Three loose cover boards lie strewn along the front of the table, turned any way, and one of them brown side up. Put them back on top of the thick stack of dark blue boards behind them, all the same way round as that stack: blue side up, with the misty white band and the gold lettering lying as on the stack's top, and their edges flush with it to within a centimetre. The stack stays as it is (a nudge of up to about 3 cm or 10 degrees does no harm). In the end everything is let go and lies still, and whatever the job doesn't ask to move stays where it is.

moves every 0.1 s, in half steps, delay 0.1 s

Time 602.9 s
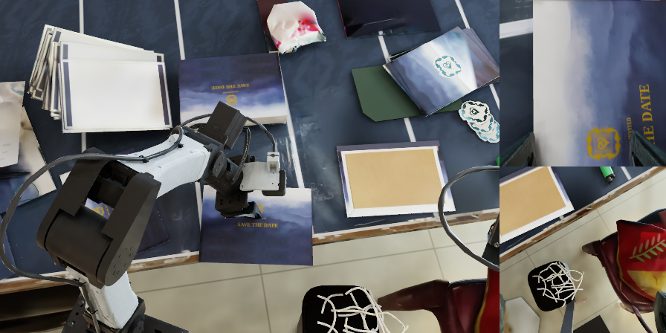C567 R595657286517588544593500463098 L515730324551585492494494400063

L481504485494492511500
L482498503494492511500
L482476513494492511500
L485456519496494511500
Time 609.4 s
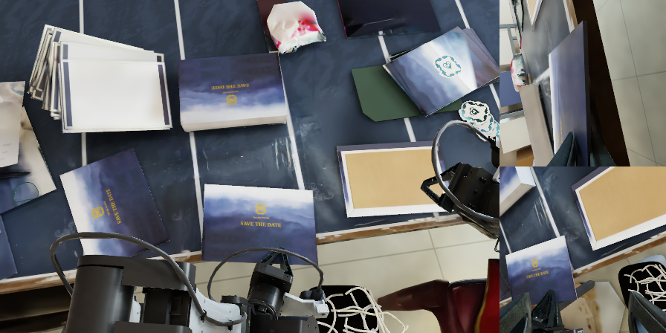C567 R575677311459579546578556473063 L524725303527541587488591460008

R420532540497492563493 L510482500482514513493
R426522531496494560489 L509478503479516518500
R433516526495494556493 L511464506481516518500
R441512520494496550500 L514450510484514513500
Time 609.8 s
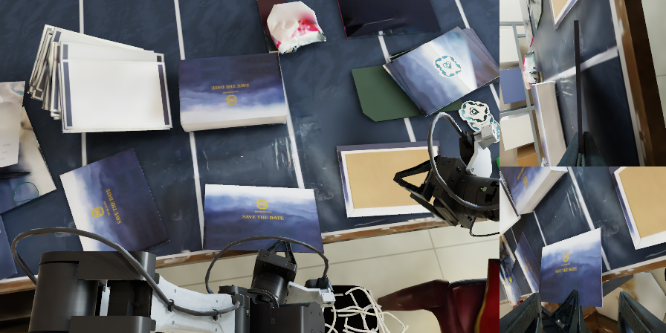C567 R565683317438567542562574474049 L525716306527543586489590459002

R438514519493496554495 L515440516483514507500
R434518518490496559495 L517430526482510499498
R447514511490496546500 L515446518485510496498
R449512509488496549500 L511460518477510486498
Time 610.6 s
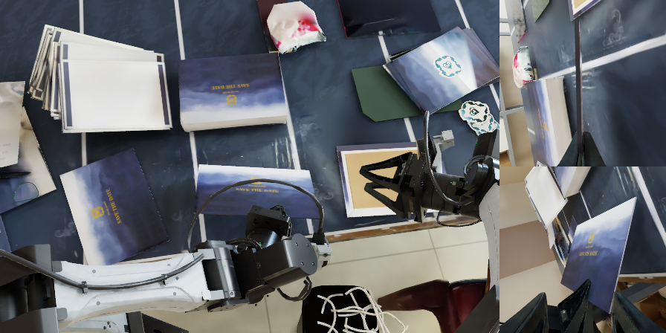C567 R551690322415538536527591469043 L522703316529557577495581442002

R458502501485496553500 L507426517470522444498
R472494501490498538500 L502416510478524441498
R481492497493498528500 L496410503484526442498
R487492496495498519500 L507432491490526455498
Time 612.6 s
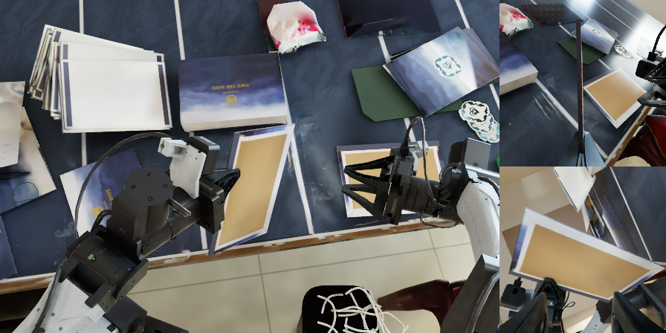C567 R544691322407517532503592461043 L503675323568539562573457447002

L520486509438478425498
L524502522458490442498
L527522538467496449498
L528526546473500450498
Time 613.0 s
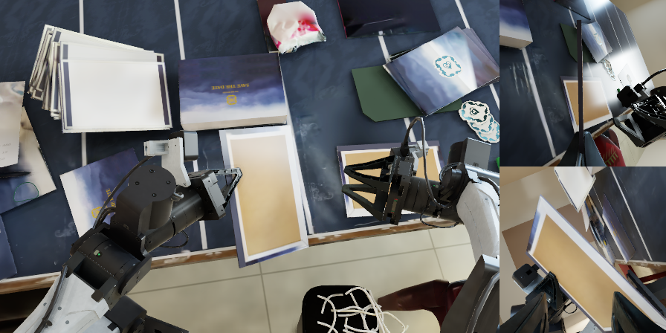C567 R544691322407517533503592461043 L502681326569541560561423483002

L530496533489506457498
L531482529496508452498
L530474531497510448498
L524486532492510444498
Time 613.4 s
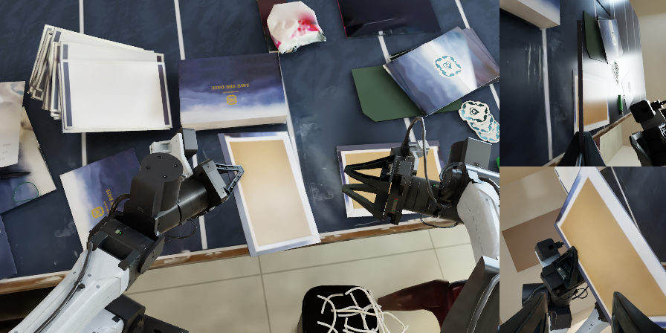C567 R544690322407517533503592462043 L503693332571544556550414504002

L521486529488512445498
L525468514500514453498
L526452512504518451498
L526450510504518451498
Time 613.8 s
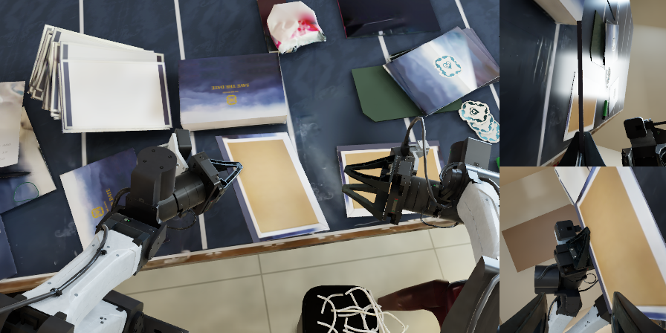C567 R544690322407517533503592462043 L503702337576539552533408521002

L520460509503518459498
L521462502501520459498
L520454501505522459498
L518458499506522462498
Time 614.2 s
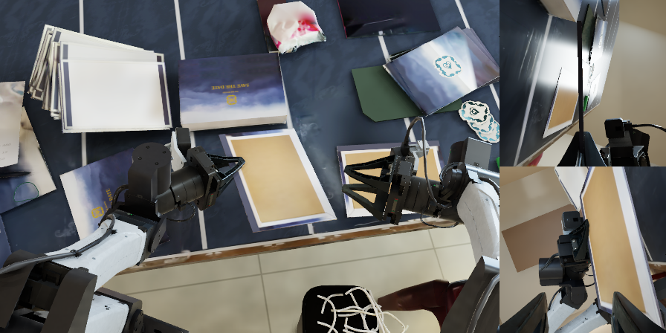C567 R544690322407517533503592462043 L504704340582531548518406530002

L518458497503526461498
L520454497501530459498
L519456495504528465498
L521450494508528466498
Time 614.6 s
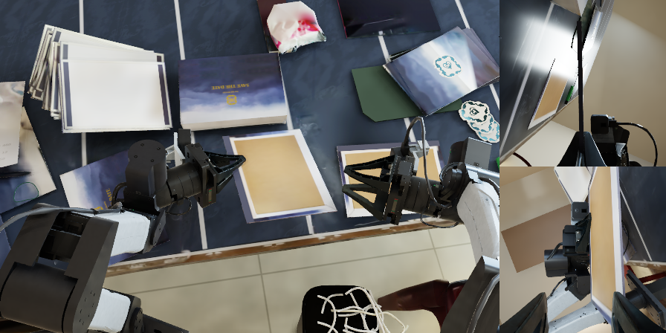C567 R544690322407517533504592462043 L505707341588524542505409541002

L522442496513530467498
L518444497516526475498
L513446494519522482498
L510448488524518488498
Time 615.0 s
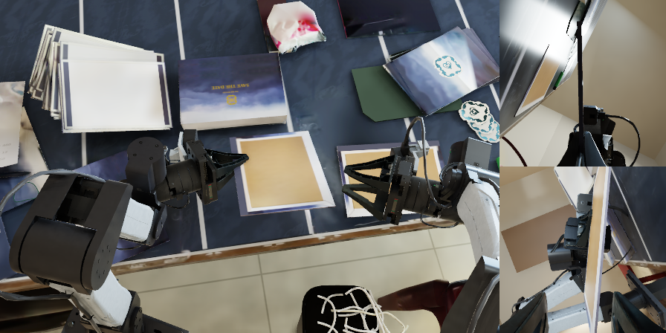C567 R544690322407517533504592462043 L507706342592516535497411546002

L508454490523514490498
L507460491521512492498
L507464491519512495498
L505470493517510495498
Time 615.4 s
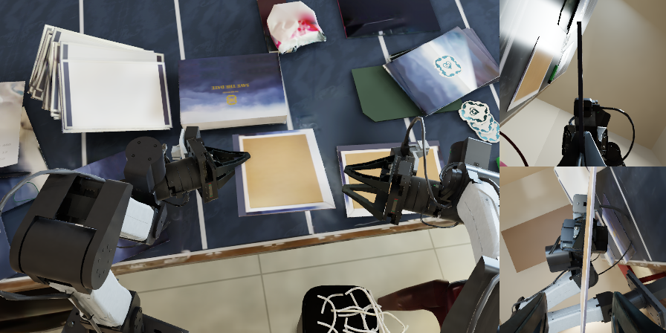C567 R544690322407517533504592462043 L508703341594512533496410544002

L503476495516508497498
L502482498512504498498
L502490500508502499498
L500496500
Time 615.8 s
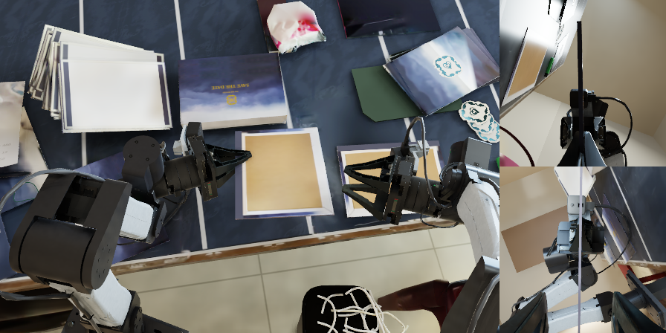C567 R544690322407517533504592462043 L508700340595508530496408539002

hold
hold
L500504502
L500504502
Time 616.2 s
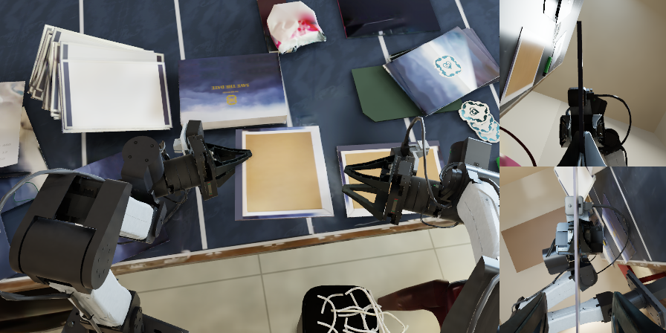C567 R544690322407517533504592462043 L508699340595507529495407537002

L498504502
L500504502
L500504502
L500504502
L500504502
R494502501 L500504500
R487502504 L500504500
R479502508 L500504500
R470500513502498500500 L500504500
R467498518 L500504500
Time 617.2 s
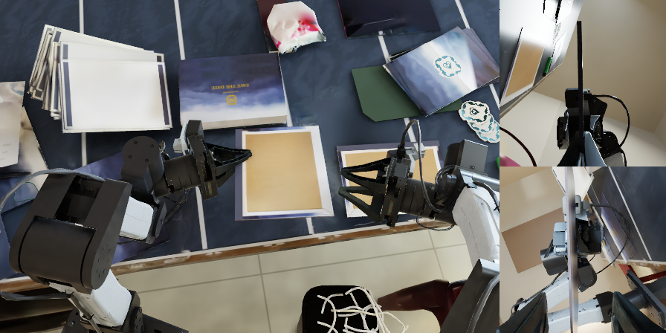C567 R542692321407517532503592461043 L508699340595507530495407536002

R469500522
R470500524504500499500
R468498526
R466498526506500499500
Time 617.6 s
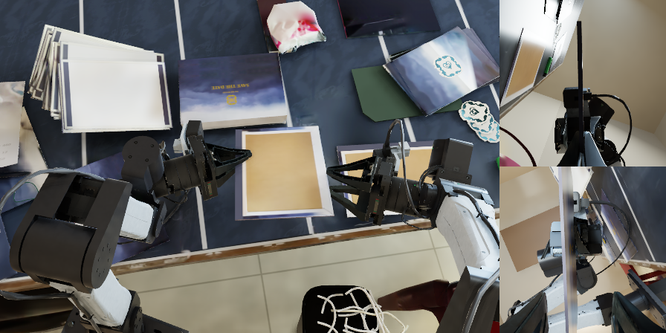C567 R537693322406517531503591460043 L508699340595507530495407537002

R464496527508500499500
R470494527508500499500
R478492524508502499500
R487490520508502499500
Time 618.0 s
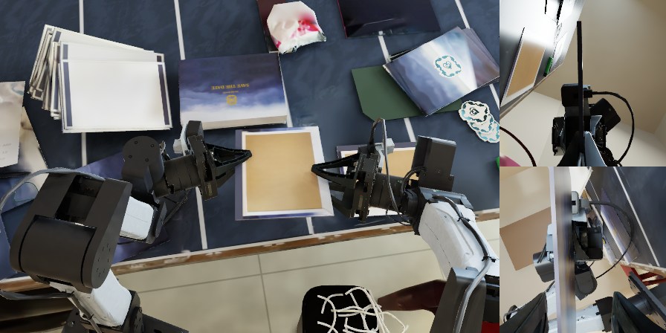C567 R531694324406517529504591460043 L508699340595507530496407537002

R495492515506502499500
R498490513506502499460
R497492509506502499460
R497492509506500499479
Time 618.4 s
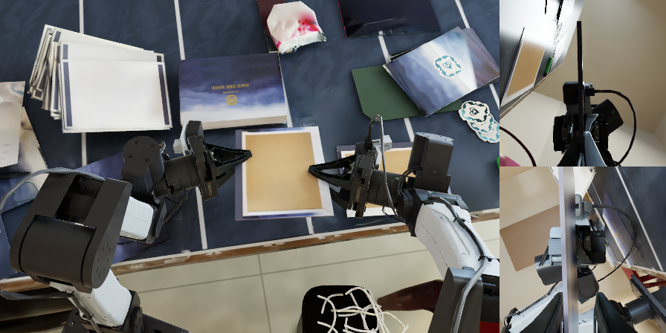C567 R531694326406517530504592461012 L508700340595508529496407538002

R497498507 L500496502
R497496507 L500496500
R497498507 L500496500
R497498507 L498496502500500500514
